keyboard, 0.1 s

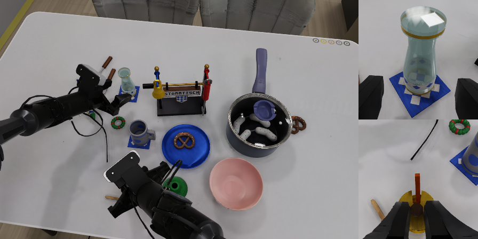R -118 622 191, -48 72 50, 73 1 69, 11. L -185 644 466, 56 51 65, 76 0 -66, 65. Camera 698, 0 87 50, 100 0 0

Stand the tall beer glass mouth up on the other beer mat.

R> d1 r3 l1 x11
